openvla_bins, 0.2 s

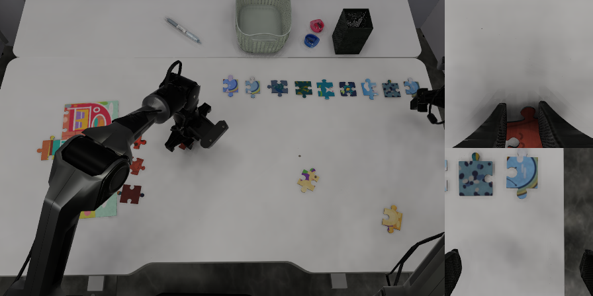R 530 -110 925, -1 6 100, 100 1 1, 99. L -77 -19 947, 3 45 89, -63 71 -33, 24. Camera 863, 2 -42 -91

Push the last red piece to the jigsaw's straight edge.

128 128 128 128 128 128 254 118 125 129 127 130 132 61
